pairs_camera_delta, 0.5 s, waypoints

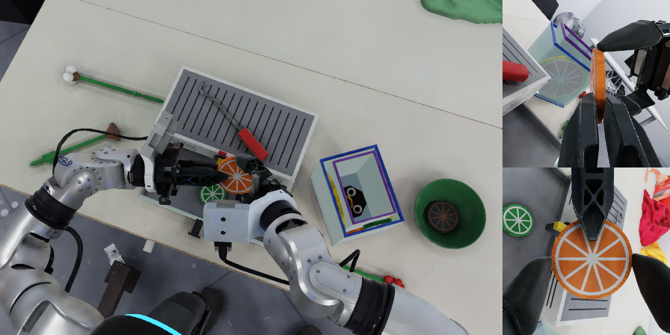R -16 16 682, -46 -45 76, 4 -87 -49, 61. L -45 10 691, 100 5 -2, -4 49 -87, 6. Camera 827, 0 -26 -96

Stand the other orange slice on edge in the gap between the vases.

R: position x=+0 y=+0 z=+0 rotation rx=+0.0 ry=+0.0 rz=+0.1 grip=+15 | L: position x=+0 y=+0 z=+1 rotation rx=-0.1 ry=-0.2 rz=-0.5 grip=-5
